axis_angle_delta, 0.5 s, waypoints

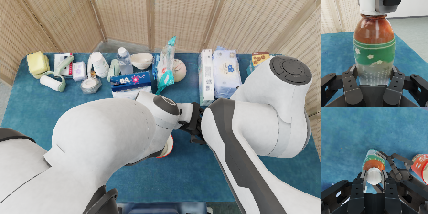R 413 -209 231, -1 0 -100, -40 92 0, 28. L 416 -203 114, -15 -90 -42, -99 17 0, 56. Camera 222 1 828, 37 1 -93, 8 -100 2

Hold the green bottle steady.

right position: 0.0 0.3 0.3; rotation: 0.00 -0.01 1.00 53.9; gripper: 0.0
left position: -0.1 0.0 -0.6; rotation: 0.91 0.39 -0.09 0.9; gripper: 1.6
